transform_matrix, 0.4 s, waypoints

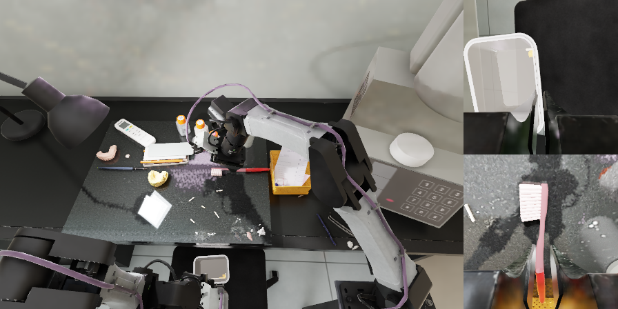R 357 -33 20, -1 33 -94, 100 2 0, 18. L 38 33 -116, 24 -63 -74, -95 0 -31, 6. Camera -51 -62 663, 58 4 -81, 4 -100 -2
right matrix: -0.013 1.000 -0.009 0.357 0.943 0.015 0.331 -0.033 0.332 -0.004 -0.943 0.020; gripper: 0.018
left matrix: -0.197 -0.951 0.237 0.038 -0.778 0.005 -0.628 0.033 0.596 -0.308 -0.741 -0.116; gripper: 0.006

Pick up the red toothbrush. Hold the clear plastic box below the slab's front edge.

right matrix: -0.010 1.000 -0.017 0.356 0.946 0.015 0.324 -0.034 0.324 -0.013 -0.946 0.020; gripper: 0.017
left matrix: -0.196 -0.951 0.239 0.038 -0.779 0.003 -0.627 0.033 0.596 -0.309 -0.741 -0.116; gripper: 0.000
